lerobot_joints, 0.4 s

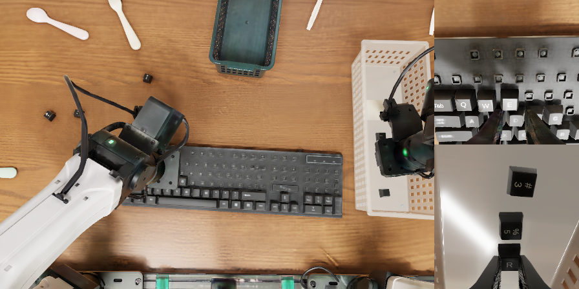R joints -14 95 48 -42 0 -22, 246 -318 30, 1 -1 -100, 13 -99 1, 14. L joints -31 86 46 -42 0 -25, 223 125 55, 11 -4 -99, -7 -100 4, 19. Camera 133 3 719, 21 2 -98, 1 -100 -2
{"right_j1.pos": -14.4, "right_j2.pos": 94.5, "right_j3.pos": 47.8, "right_j4.pos": -42.1, "right_j5.pos": 0.2, "right_j6.pos": -22.2, "right_grip.pos": 15, "left_j1.pos": -30.9, "left_j2.pos": 85.8, "left_j3.pos": 45.9, "left_j4.pos": -42.4, "left_j5.pos": -0.3, "left_j6.pos": -25.5, "left_grip.pos": 21}

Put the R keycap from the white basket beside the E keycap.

{"right_j1.pos": -11.2, "right_j2.pos": 83.5, "right_j3.pos": 61.9, "right_j4.pos": -64.1, "right_j5.pos": -0.4, "right_j6.pos": -16.7, "right_grip.pos": 9, "left_j1.pos": -14.4, "left_j2.pos": 87.9, "left_j3.pos": 54.5, "left_j4.pos": -48.5, "left_j5.pos": 1.4, "left_j6.pos": -6.3, "left_grip.pos": 19}
